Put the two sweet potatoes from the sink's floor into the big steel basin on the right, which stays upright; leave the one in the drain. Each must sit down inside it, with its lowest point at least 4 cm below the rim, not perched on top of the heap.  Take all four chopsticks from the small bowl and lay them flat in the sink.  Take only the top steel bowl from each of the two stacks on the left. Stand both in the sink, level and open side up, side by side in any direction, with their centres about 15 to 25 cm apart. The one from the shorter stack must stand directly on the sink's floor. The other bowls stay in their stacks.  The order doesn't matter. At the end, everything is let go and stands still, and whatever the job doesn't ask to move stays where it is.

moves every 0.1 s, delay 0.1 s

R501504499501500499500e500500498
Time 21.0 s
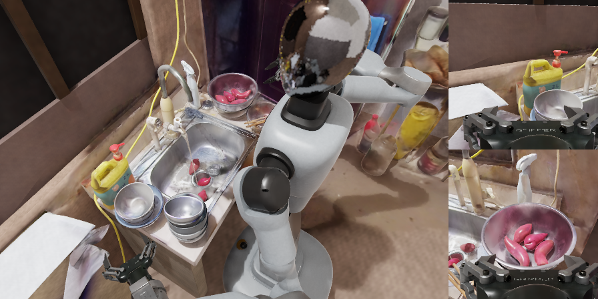C549 R541699530420560509512500599103e662660458 L427697335443528578581499559102e547712299

R504516496504499498500e501500492
R506532489507497496500e502500484
R508544479509494494500e503500478
R506548468511492494500e503500473
R502548458511490495500e502499468
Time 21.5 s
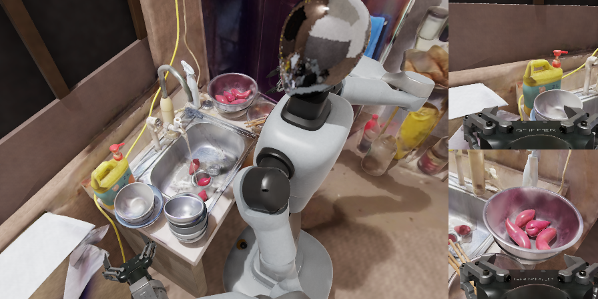C549 R545715524424564514504483599103e663660450 L427697335443528578581499559102e547712299

R496543447511487497500e501498467
R490534440511485499500e500498466
R485525435509484502500e498498467
R481515437507485504500e498498470
R481507444506487505500e497497474
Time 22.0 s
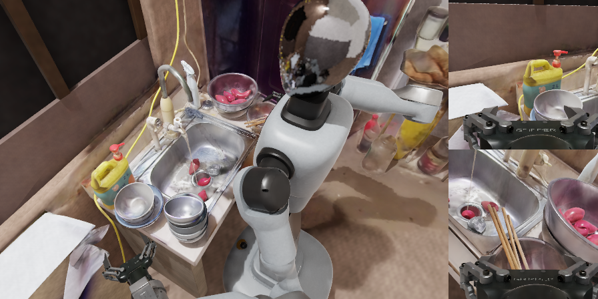C549 R541731496422562507479464591103e663659435 L427697335443528578581499559102e547712299

R484501456505490504500e497497480
R490499472502495503500e498498487
R495499488e499499494
R499500497
hold
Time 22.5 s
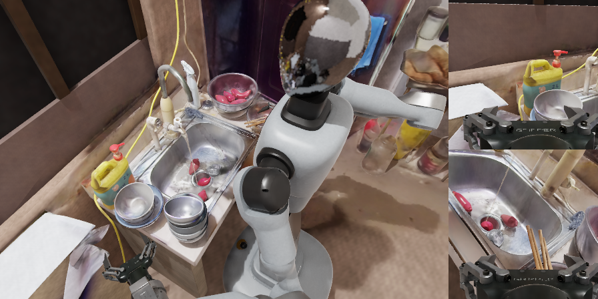C549 R537731484418558502473459587103e662659428 L427697335443528578581499559102e547712299

hold
hold
R495502503505501502460
R491503507510502503460
R489503506510502504460
R488502506511503505467
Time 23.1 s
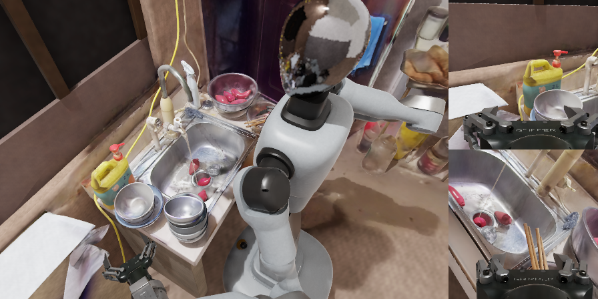C549 R535732487417555510475448582063e661661425 L427697335443528578581499559102e547712299

R488504507512503505479
R490504505508503504489e498507497
R490504506509503505500e499505500
R490506505513503505500
R493506503508503503500
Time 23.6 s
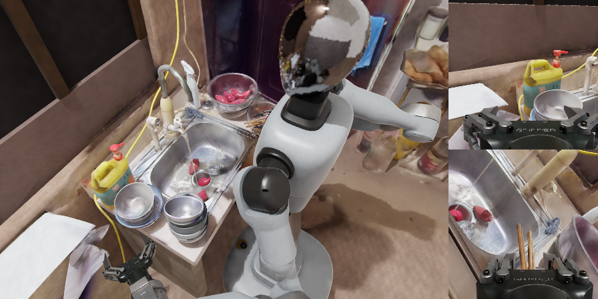C549 R529734490413543525485429569042e659666421 L427697335443528578581499559102e547712299

R491505503509503504500e498508502
R489505507514503505500e498511505
R490509501507502503500
R492508502
R494502504506503505480e499508507
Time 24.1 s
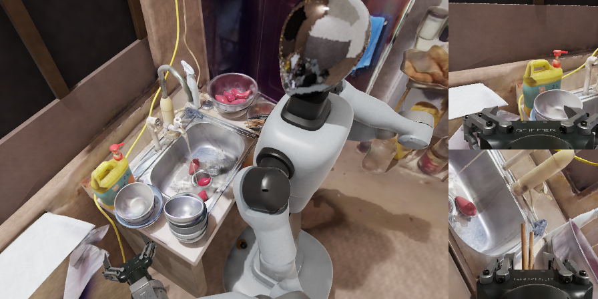C549 R525737492412534534492420560042e657673419 L427697335443528578581499559102e547712299

R495500505512506509480e497511503
R498504501512507510463
R499502501512508511474
R500503501506505506486e496511501
R500505500501501502495e503502511
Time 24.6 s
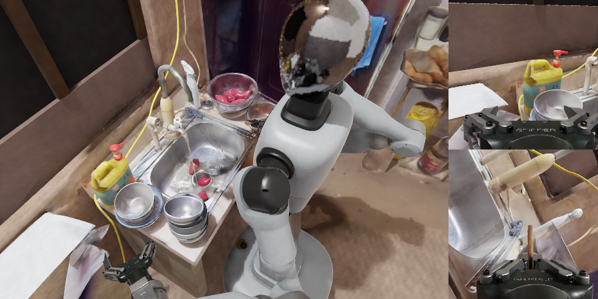C549 R523736494413512548512410543006e654678417 L427697335443528578581499559102e547712299

R499496499500499500495
R498491497500500500495
R497485497e509489515
R497485497e511487519
R495485495
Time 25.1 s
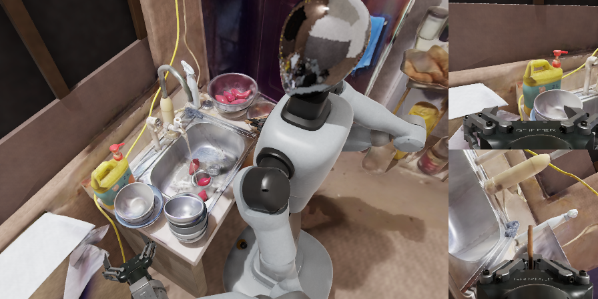C549 R522731493413511548512410542006e656676422 L427697335443528578581499559102e547712299

R496485496
R497487498
R497487498e506491510
R497486499e506490511
R495485496
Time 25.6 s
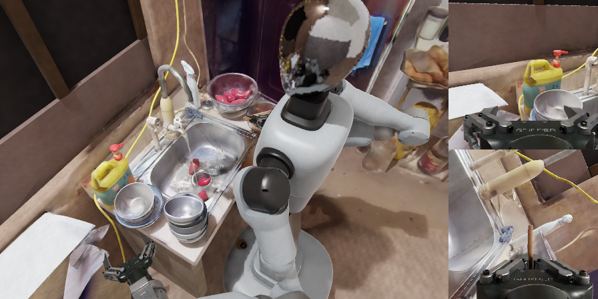C549 R521725492413511548512410542006e659672425 L427697335443528578581499559102e547712299

R496485496
R497485497
R497484498
R497484498
R497484498e504491505
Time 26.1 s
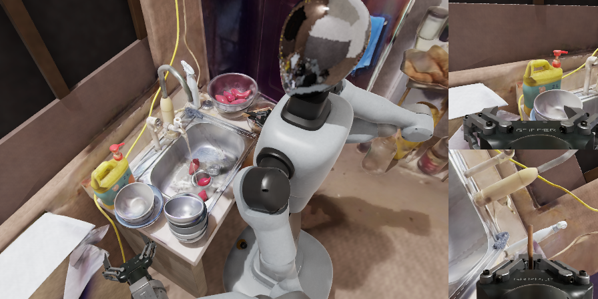C549 R519717490413511548512410543006e660668426 L427697335443528578581499559102e547712299

R498490499e503494506
R499496499
hold
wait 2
R499500499e501500502
R496499498499498500495e501500508
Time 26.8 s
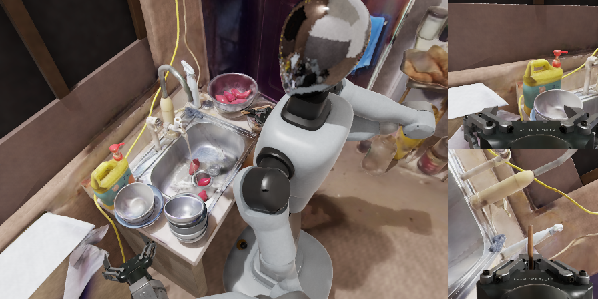C549 R519715490413511548512410542006e661667429 L427697335443528578581499559102e547712299

R491497495498496502495e503501516
R487495492498493503495e503502524
R483494489497491504495e503503531
R480494487496489504495e502503539
R478492483496488504495e501502546
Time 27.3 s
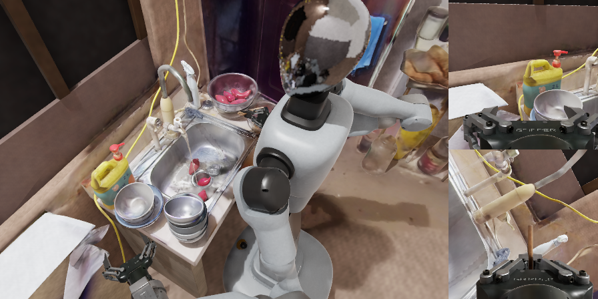C549 R512713485407509536511414550006e661667441 L427697335443528578581499559102e547712299

R476491480496486504495e498500552
R475491477494484504495e495499558
R475491475494483503495e491496562
R476490473495482502495e486493565
R477489470494481502495e480490568
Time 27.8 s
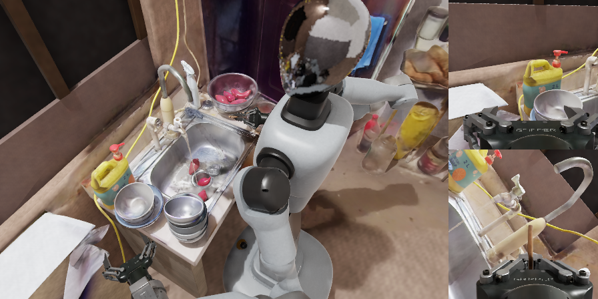C549 R501709473401506509500421561006e656665469 L427697335443528578581499559102e547712299

R478490469494481501495e474486569
R480491468495480500495e468482568
R482491466495480498495e462477566
R485493466495480497495e456472563
R487492466495481496495e450468558
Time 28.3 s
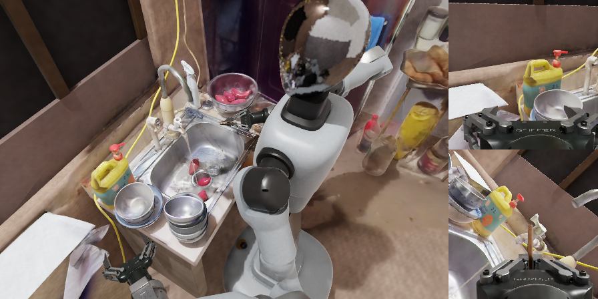C549 R492704456404507474477429567006e639655501 L427697335443528578581499559102e547712299

R489496468496482494495e445463552
R490496469497482494495e441460546
R492497471498483493495e438457537
R494499473499485492495e438454528
R496501474500486491495e437452520
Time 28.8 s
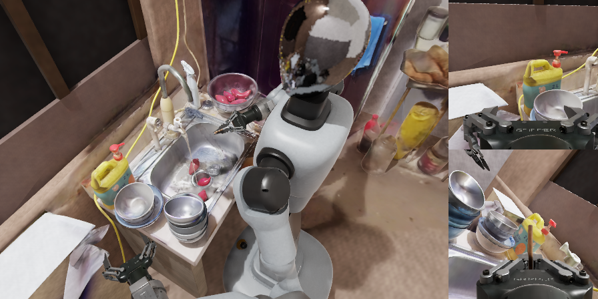C549 R489702441417516447450440562006e610635521 L427697335443528578581499559102e547712299

R497503477501487491495e436452512
R497504479502488491495e437452504
R498506482502490490495e439453497
R498506484503491490495e443455490
R499507486504492491495e447458485
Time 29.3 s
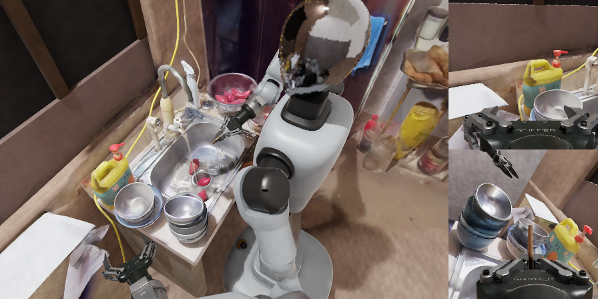C549 R488704431432530434429450550006e580613523 L427697335443528578581499559102e547712299

R498507488504493492495e451462481
R498508490504495493495e455465478
R498507492505495494495e460469476
R498506494505496494495e466472475
R498506496505497495495e472477476
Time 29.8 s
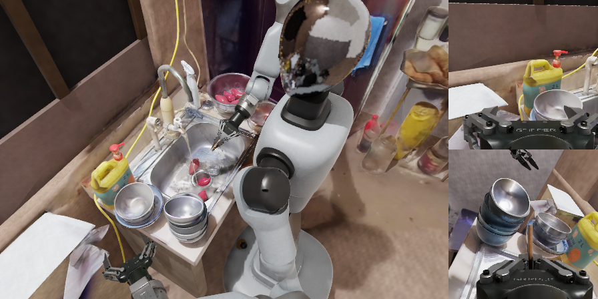C549 R488708427442543431419458541006e559596513 L427697335443528578581499559102e547712299

R499505497504498496495e477482479
R499504498503498497495e482486483
R499503499502499498495e487490487
R498502500e492494492
Re497497496
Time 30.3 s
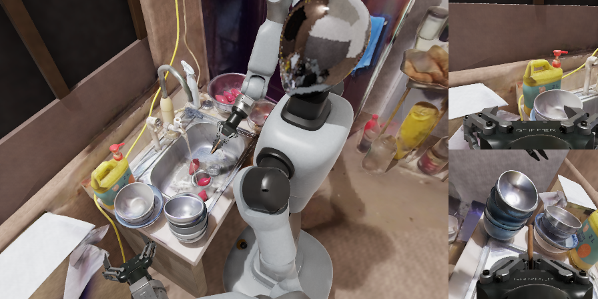C549 R487710425446549432416460538006e550590505 L427697335443528578581499559102e547712299

hold
hold
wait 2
R498506503502499499495e497501500
R495527510506498495495e488510503
R492554519510497490495e476523507
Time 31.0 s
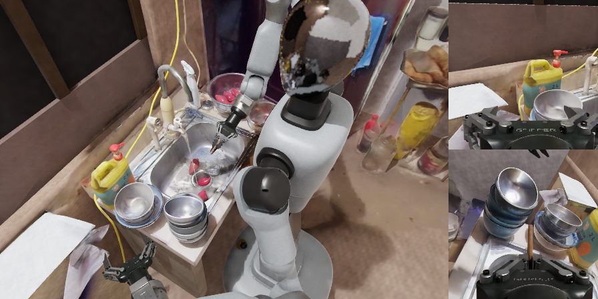C549 R486714427448553433415461535006e546593505 L427697335443528578581499559102e547712299

R490576526513496485495e465537510
R489590531515496481495e460548511
R491597531515498478495e458558510
R496597526512501475495e460567507
R503591516509503473495e464572504
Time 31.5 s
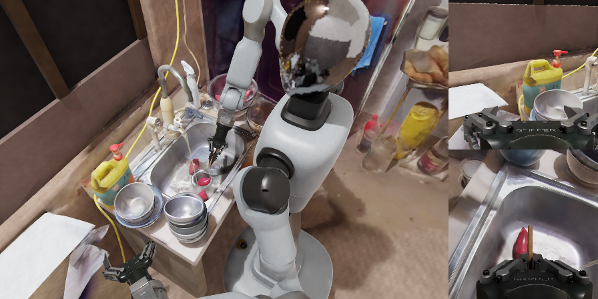C549 R484758442476583449404487524006e530615508 L427697335443528578581499559102e547712299

R509580506506505472495e471572500
R514566495502507473495e478569496
R515551488500508477495e485560495
R514536486499507482495e491547494
R509520488498505489495e495529496
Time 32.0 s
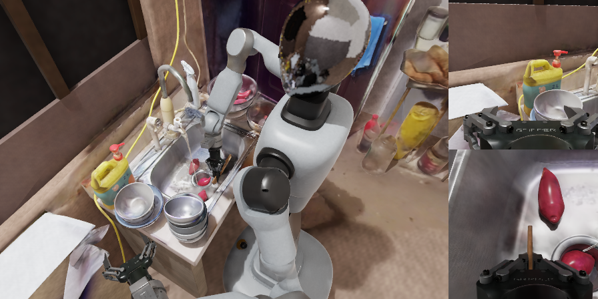C549 R492788441510589455410528535006e519642507 L427697335443528578581499559102e547712299

R502508494499502496495e498512498
R500502498
hold
hold
hold
hold
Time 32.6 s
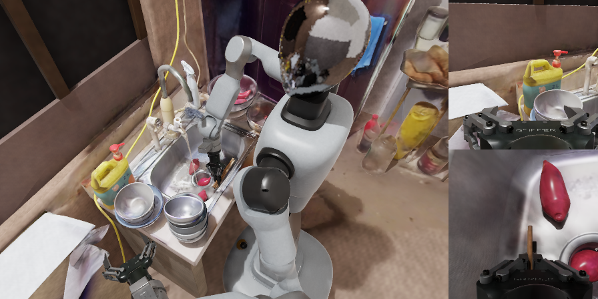C549 R492790440512588454412531536006e518648506 L427697335443528578581499559102e547712299

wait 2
R505503501
R509506503
R508506503500500500523
R505505502500500499523
R501502501500500500519
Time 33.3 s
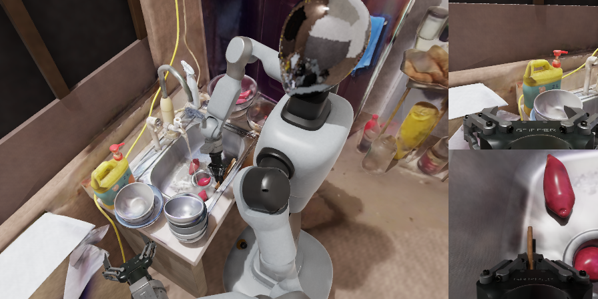C549 R495791440513588454412531536023e519649507 L427697335443528578581499559102e547712299

R500501501500500500506
R498495503500500500540
R495490505500501500540
R492487507500501501534
R492487505500501501515
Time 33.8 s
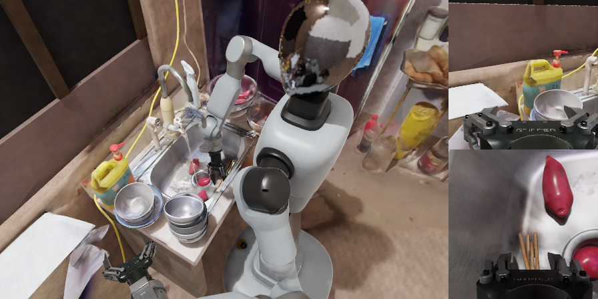C549 R493789442512588454412531536066e519647507 L427697335443528578581499559102e547712299

R492486505500500501506e499486500
R492486505e499486499
R492486506
R493487505
R495492504
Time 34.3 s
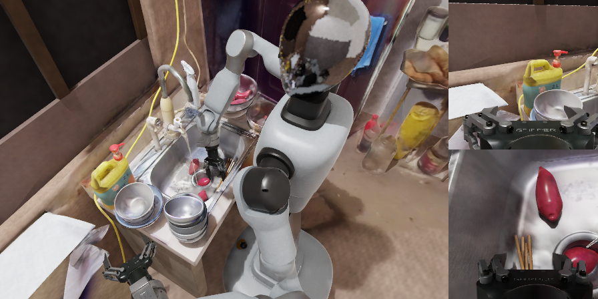C549 R490783444512588454412531536071e519642507 L427697335443528578581499559102e547712299

R497496502
hold
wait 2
R494500495500501503500e501500501
R481501481499501509500e498504498
R467501464498500515500e494509495
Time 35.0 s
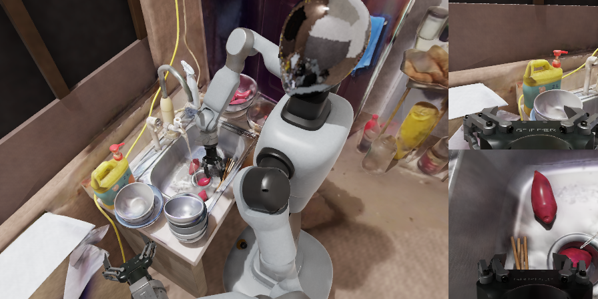C549 R485782442506589454411525537071e519642507 L427697335443528578581499559102e547712299

R462498453497500517500e491512493
R466494453496501516500e492512493
R478494466497501511500e494508495
R493498484499500504500e497504497
R500500495
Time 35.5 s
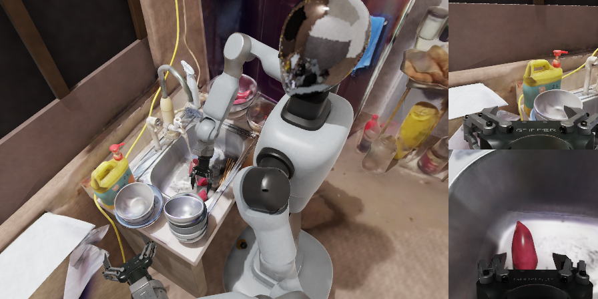C549 R471781425486586451408506538071e516646504 L427697335443528578581499559102e547712299

hold
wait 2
R501507497500497500500
R502512496500495500500
R502515497500495500500
R502516499500496500500
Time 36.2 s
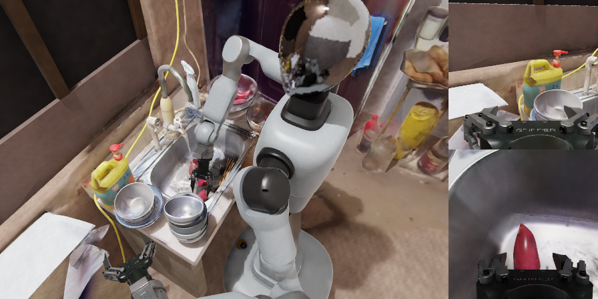C549 R472784423488586450406506533071e514648502 L427697335443528578581499559102e547712299

R502516498500495500500
R502516498500494499500
R502516498500494499500
R501512500501496500500
R501508500501498500460
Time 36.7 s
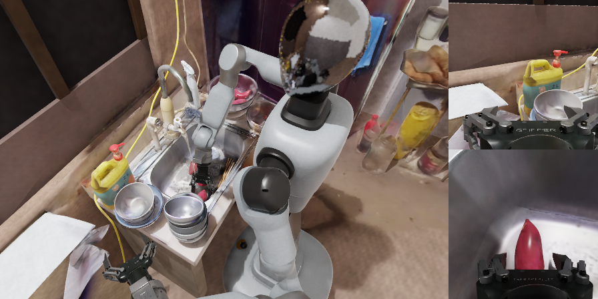C549 R473791422493586449403507524071e512653499 L427697335443528578581499559102e547712299

R500506500500499500460
R500504501500500500460e503506502
R501503502500500500460e503504503
R501503502500501500460
R501503502501500500460
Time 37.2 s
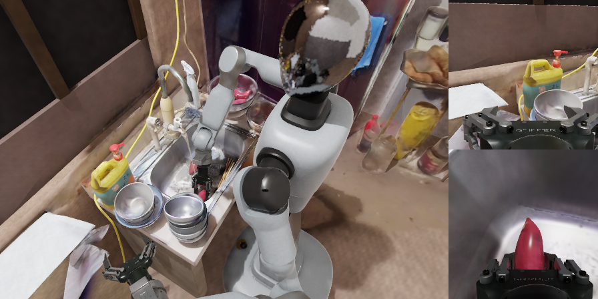C549 R473792421493585448403507523045e512654499 L427697335443528578581499559102e547712299

R501497502501501501490
R501491502500501502490
R502485502499501502490
R500483502499501503490
R500483500499501503490
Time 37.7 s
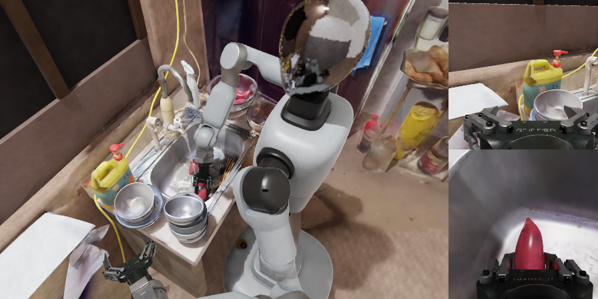C549 R473788422490585448403504525045e514651501 L427697335443528578581499559102e547712299

R500483500499501503490
R499483500499501503490
R499483501500502503490
R499490500
R500495499
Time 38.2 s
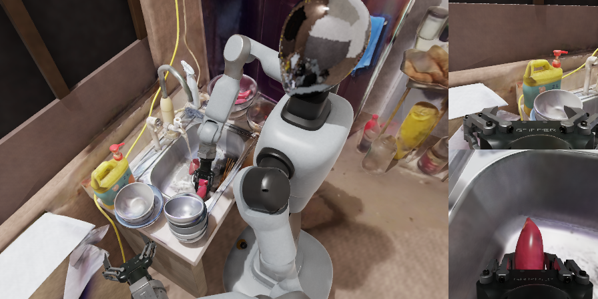C549 R474781422485584448404500527045e516646505 L427697335443528578581499559102e547712299

hold
R499499501
R498499501
R498499501
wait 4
R500498504e500497500
R501495514501500498490e502488502
R504490529503501496490e504477503
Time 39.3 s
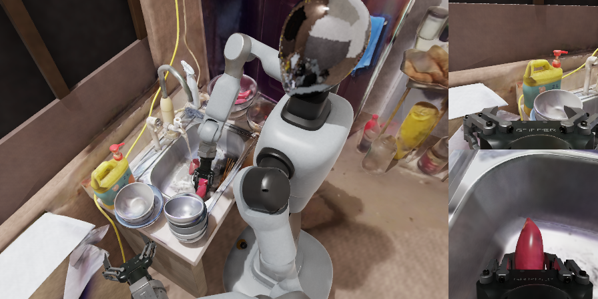C549 R474779424486584448404501527045e517642505 L427697335443528578581499559102e547712299

R505483544505502496490e507465504
R507475556507504495490e511454504
R510467564507505494490e516446503
R511458569507507494490e521439500
R513450571507510495490e528435498
